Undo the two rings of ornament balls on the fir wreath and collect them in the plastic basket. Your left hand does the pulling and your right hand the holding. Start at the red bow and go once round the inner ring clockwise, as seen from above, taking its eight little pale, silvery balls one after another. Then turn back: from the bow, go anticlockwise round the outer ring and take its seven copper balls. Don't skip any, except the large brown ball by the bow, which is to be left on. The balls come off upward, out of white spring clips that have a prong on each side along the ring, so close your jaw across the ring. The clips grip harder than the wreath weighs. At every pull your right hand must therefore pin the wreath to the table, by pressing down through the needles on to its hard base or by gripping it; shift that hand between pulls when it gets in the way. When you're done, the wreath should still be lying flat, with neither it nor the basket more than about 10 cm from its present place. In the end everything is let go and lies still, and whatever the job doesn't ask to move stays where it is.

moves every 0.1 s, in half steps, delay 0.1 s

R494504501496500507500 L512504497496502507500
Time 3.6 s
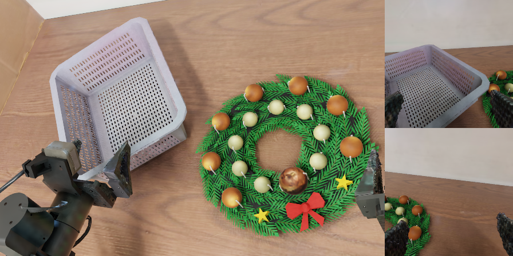C552 R519628312513510599598485488093 L403628338525516596596508474092

R489508505491500514500 L521508495491504514500
R483512506482500527495 L533512492486508528495
R483508508478504538495 L531500493486508538495
R483494508481508543490 L532486495487510542494
R482488510482512545490 L530482497490510544500
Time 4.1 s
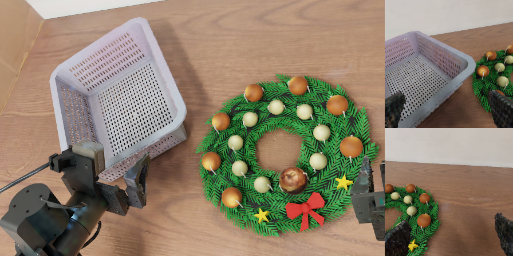C552 R516634312509525596600496492086 L411634335531533589591516463087

R482490510480514546490 L532484497492514543495
R482490512480516546492 L533486498491516541500
R482490512480518546490 L534486498491520539495
R481490515480518546493 L541484499490522537500
R481490515480520546492 L545484498491528533495
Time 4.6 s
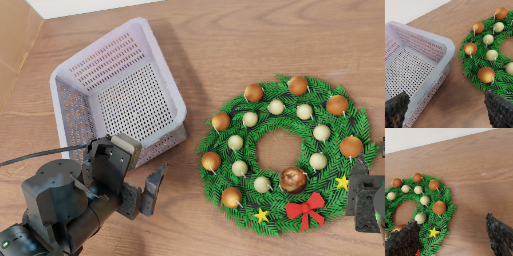C552 R511638313505547588597520484068 L419638333530555578578534447079

R477490516480520546494 L547486499491530531500
R473490517480520546491 L550486496490534529495
R471490517478520546494 L558488492488538527500
R469490518478520544492 L562488492487542524494
R465492518478520544494 L564490491487544522500
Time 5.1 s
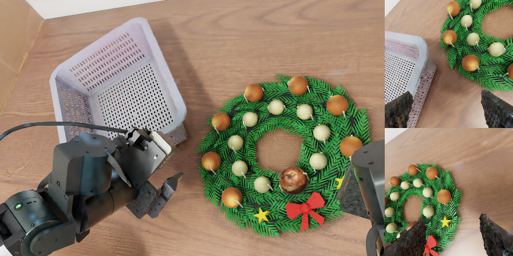C552 R508642314502566575586537465055 L426641331528572564557541429071

R464492521477520542491 L564492491484546520495
R463492519477522542494 L568490490485548516500
R462492521477524540491 L569490488485550514495
R461494519475524541494 L569492486484552512500
R462492521474524539492 L569494486484554510495
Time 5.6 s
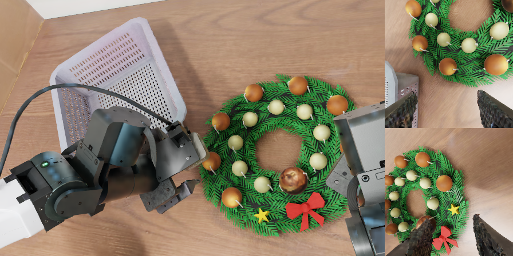C552 R502645315495581558570545444041 L435645329527586544530536412062

R461494519474526537494 L571494485483556508500
R462494521473526535491 L570496483482558504495
R462496521471528536494 L572496483482558502500
R460498522471528534492 L572496483482558500495
R460498522469528532494 L572496483481558498500
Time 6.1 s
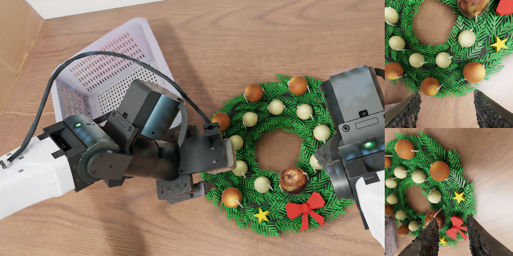C552 R497648316486591539550541424027 L445648327528593521499523403055

R460498522468528530491 L572496481480558494495
R460498522468530528494 L572496481481560490500
R462498521469528526491 L570496481485552489495
R463496519473526523494 L566494482489542488500
R467496518478522520500 L556492485491532488500
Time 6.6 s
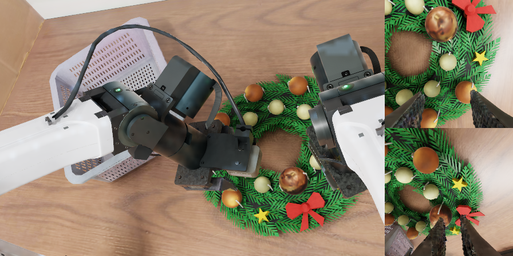C552 R492650318478596519529525408013 L455651324530596499469509405047

R469496518477522518500 L540488488493522489500
R469496518477520516500 L529486491496516491500
R469498518478520513500 L523486494498512492500
R471498517482516512495 L521486495501508494500
R471496515486514510495 L519486495501508494500
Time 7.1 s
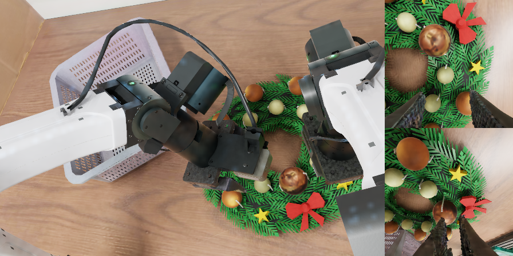C552 R488651320471596506515511402010 L458652323531595494461507408046

R471498515486512510495 L520486497499506494500
R475496514490508509500 L516490498499506494500
R480496513495506505500 L510494498
R484494510 L505498497
R486494510
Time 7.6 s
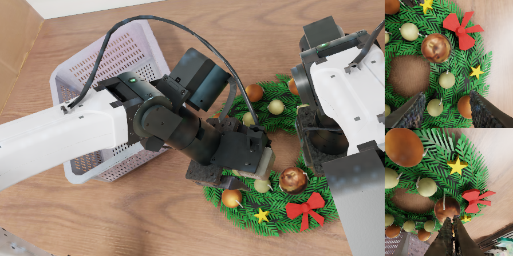C552 R485652321469595501509504400000 L460650323533594492459507409046

R488494509
R490494511
R492496508
R495498503
hold
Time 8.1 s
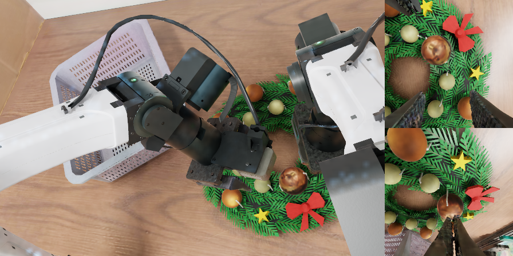C552 R484651322468595501509504400000 L461650323534594492458507409046

hold
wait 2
R501516504 L495510503
R502530508 L492518508
R503552505 L488532511
R506568499 L484544510
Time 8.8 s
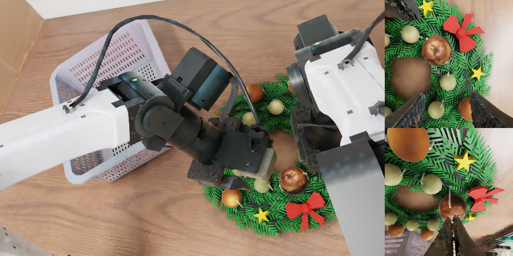C552 R483654325467594503508506401000 L462651324535593493457509410046

R507570484494498499500 L478556503
R507562476492498500500 L475562498497500505500
R508548480494498499500 L484564493497500505500
R506538482 L489560490497498505500
R506532482 L488550491496498507500
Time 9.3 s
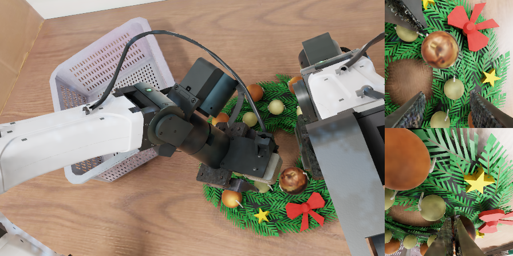C552 R483663325467594502508505400000 L463659325536593494457511410046

R508530482 L487544489496496507500
R508528482 L489540490497496505500
R508528482 L489540488497496505500
R506522482 L485534487496496507500
R508524480 L483526488496496507500
